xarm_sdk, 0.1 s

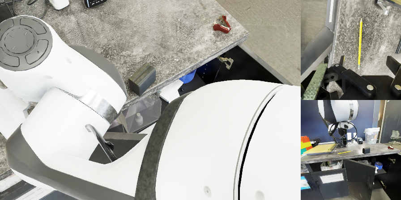R 736 372 114, 35 7 -94, 91 24 35, 87. Camera 373 320 679, 40 -23 -89, -50 -87 0
arm.set_servo_cartesian([736.4, 372.5, 113.8, 159.3, 0.8, 104.4])
arm.set_gripper_position(847)

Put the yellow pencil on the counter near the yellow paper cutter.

finish()
